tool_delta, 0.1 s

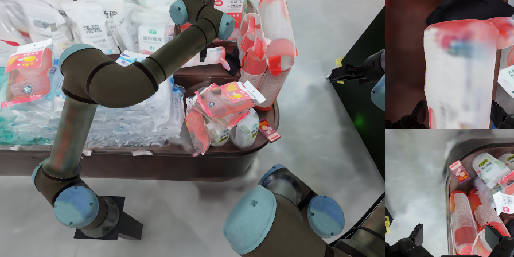R 484 507 474, 1 88 47, -100 -1 4, 87. L 47 707 813, 0 100 0, 7 0 -100, 88. Camera 1046, 1 86 50, 100 -1 0

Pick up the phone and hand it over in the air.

L501506446500501500499
